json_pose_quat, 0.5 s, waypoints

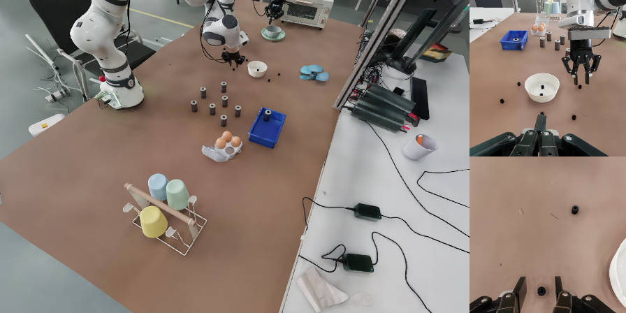R 327 17 36, -11 49 -87, 97 22 0, 38. L 421 308 200, 8 -86 -50, -100 -9 0, 0. Camera 832 -1083 769, -21 54 -82, 89 45 6
{"right": {"position": [0.327, 0.017, 0.036], "rotation": [0.203, -0.603, -0.755, -0.160], "gripper": 0.038}, "left": {"position": [0.421, 0.308, 0.200], "rotation": [0.336, 0.640, -0.584, 0.368], "gripper": 0.000}}

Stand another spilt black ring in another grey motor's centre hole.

{"right": {"position": [0.327, 0.015, 0.025], "gripper": 0.029}}
